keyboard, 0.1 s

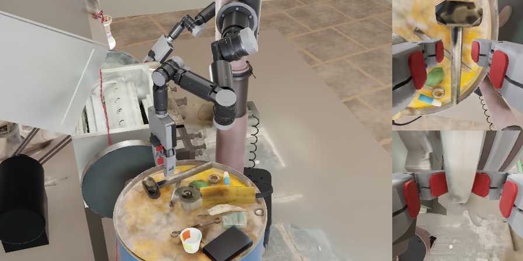R -315 1451 2384, -62 77 -15, -23 0 97, 15. L -124 1279 1414, 0 100 1, -48 -1 87, 55. Base. Head 14 58. Camera 1378, 0 61 79, 100 0 0

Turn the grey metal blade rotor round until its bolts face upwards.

R> a1 r5 x1 L> x1
